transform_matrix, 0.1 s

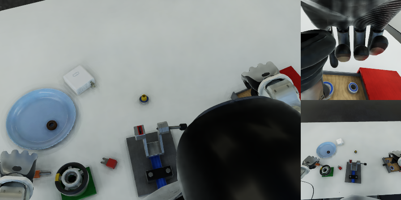R 283 -259 61, -2 -8 -100, -99 15 1, 31, tips -6 -69 136, -7 -113 134, 5 -76 88, 19 -80 85, 30 -85 75. L 246 307 13, 3 19 -98, 98 -19 -1, 23, tips -2 78 134, -4 115 134, 7 79 84, 22 81 85, 36 82 77. Camera -32 94 714, 48 -14 -86, -27 -96 0
right matrix: -0.146 -0.989 -0.019 0.283 -0.986 0.147 -0.078 -0.259 0.080 0.008 -0.997 0.061; gripper: 0.031; thumb: -0.006 -0.069 0.136; index: -0.007 -0.113 0.134; middle: 0.005 -0.076 0.088; ring: 0.019 -0.080 0.085; little: 0.030 -0.085 0.075
left matrix: 0.184 0.983 0.029 0.246 0.964 -0.186 0.189 0.307 0.192 -0.007 -0.981 0.013; gripper: 0.023; thumb: -0.002 0.078 0.134; index: -0.004 0.115 0.134; middle: 0.007 0.079 0.084; ring: 0.022 0.081 0.085; little: 0.036 0.082 0.077

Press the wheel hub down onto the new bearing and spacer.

right matrix: -0.145 -0.989 -0.019 0.283 -0.986 0.146 -0.077 -0.259 0.079 0.008 -0.997 0.061; gripper: 0.034
left matrix: 0.189 0.981 0.030 0.246 0.964 -0.192 0.185 0.307 0.187 -0.007 -0.982 0.015; gripper: 0.028; thumb: -0.001 0.079 0.134
